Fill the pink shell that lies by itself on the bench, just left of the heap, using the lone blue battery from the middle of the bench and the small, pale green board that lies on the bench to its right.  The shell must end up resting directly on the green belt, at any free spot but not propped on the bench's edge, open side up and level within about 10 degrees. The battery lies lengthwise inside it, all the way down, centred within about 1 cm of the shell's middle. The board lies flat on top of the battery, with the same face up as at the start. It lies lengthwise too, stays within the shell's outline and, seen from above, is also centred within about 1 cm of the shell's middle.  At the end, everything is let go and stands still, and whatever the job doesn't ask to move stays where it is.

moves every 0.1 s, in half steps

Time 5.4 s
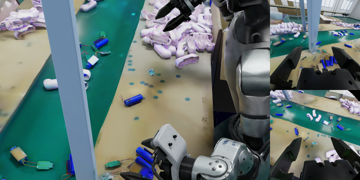C537 R519634516422559482478502598082e583630510 L499637378417527548548492587082e563647382

R494506517516502500460
R489514533534504498460
R484518544546504499460
R485516546550504499480
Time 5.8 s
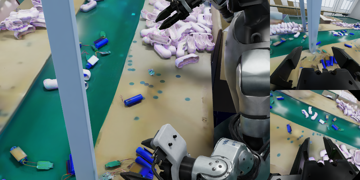C537 R518637520422562493480485597033e585630510 L499637378417527548548492587082e563647382

R488514541550504501492
R490514537550504501500
R493512531551504503500
R497510526551502505500
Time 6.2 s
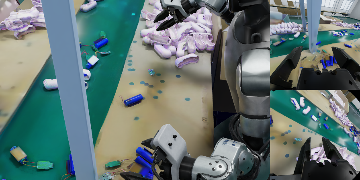C537 R517641527423562513482459589029e588630508 L499637378417527548548492587082e563647382

R502512520551502507500
R504508516553502509500
R505506510553500509500
R509506505553498509500
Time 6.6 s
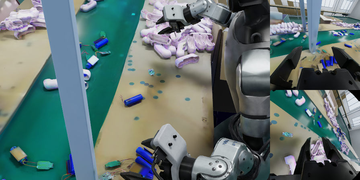C537 R519645530422554532484434574029e595632503 L499637378417527548548492587082e563647382

R514508501553498511500
R520510496553498511500
R529512489551496511500
R535516486551494511500
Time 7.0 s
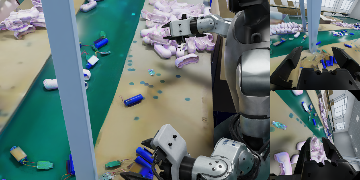C537 R524649530420539546488415551029e604631496 L499637378417527548548492587082e563647382

R547524485539488508500
R554530482529484505500
R560534482518482502500
R537520484510488503500
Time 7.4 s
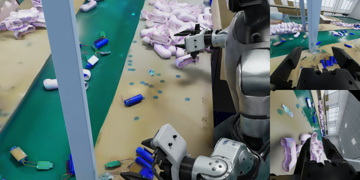C537 R535655528416531546486408536029e613624490 L499637378417527548548492587082e563647382

R533520489496484498500
R536522494485482495500
R542526500477482492500
R534522502475486495500
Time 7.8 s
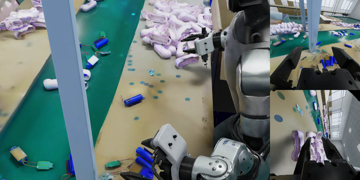C537 R540660527413537534478411540029e615618492 L499637378417527548548492587082e563647382

R526518503475488495500
R523516506477490494500
R521512504481492496500
R519510506481494496500
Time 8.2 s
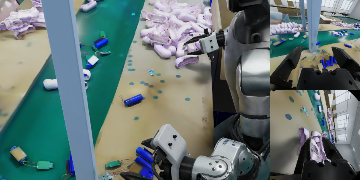C537 R544663527413543522471417549029e615615496 L499637378417527548548492587082e563647382

R517510506481494496500
R515510507483494494500
R515508507483494496500
R515508507483494496500
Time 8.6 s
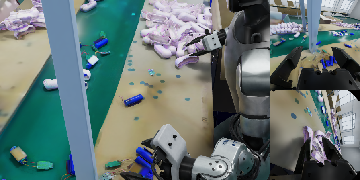C537 R546665528413548513466423554029e613614499 L499637378417527548548492587082e563647382

R511506505488498497500
R508502503492500499500
R504498504
R502498504
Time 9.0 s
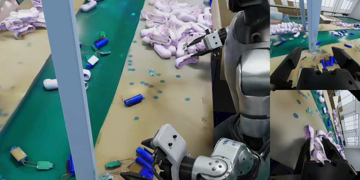C537 R546666528414549510464426557029e612613500 L499637378417527548548492587082e563647382

R502498504
R502498504
R502498502
hold
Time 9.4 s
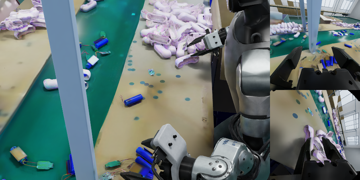C537 R547666528414549510464426557029e612613500 L499637378417527548548492587082e563647382

hold
hold
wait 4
R494516499500504500500
R488526497
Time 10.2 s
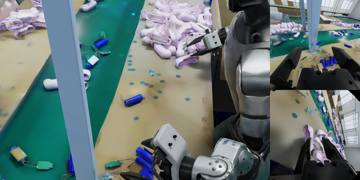C537 R546666528413549511466426558029e612614500 L499637378417527548548492587082e563647382

R485534495500506500500
R494528497
R494522499
R490516499
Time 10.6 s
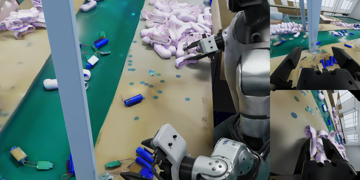C537 R543670528413548513468426559029e611618500 L499637378417527548548492587082e563647382

R488514499
R488514499
R488514499
R490514499
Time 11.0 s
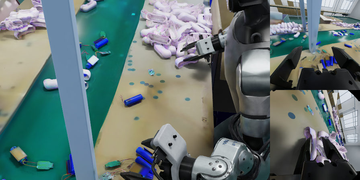C537 R541671528413548513468426559029e609619501 L499637378417527548548492587082e563647382

R492512499
R496510498
R498508498
R500506498
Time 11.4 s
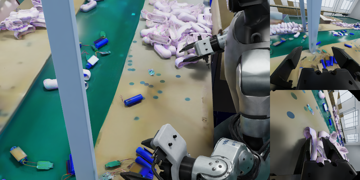C537 R540672529414548514468426560029e608620501 L499637378417527548548492587082e563647382

R500504496
R500504496
R500504496
R498504496
hold
